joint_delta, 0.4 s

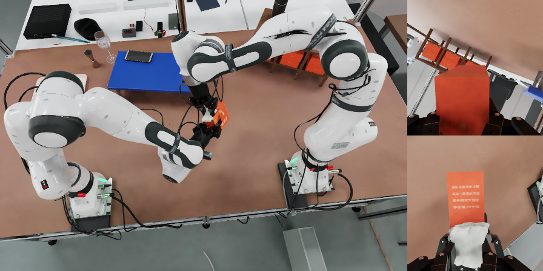R joints 5 22 62 -106 -6 96 104, 203 -67 262, -35 -24 -91, -47 -79 39, 37. L joints -68 21 -20 -132 124 113 1, 199 -96 196, 78 -59 -21, 47 77 -43, 50. Camera -320 -10 1136, 43 -3 -90, -10 -99 -2

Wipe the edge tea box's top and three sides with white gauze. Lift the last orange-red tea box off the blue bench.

R492500503496500504495463 L499492500494503496499461
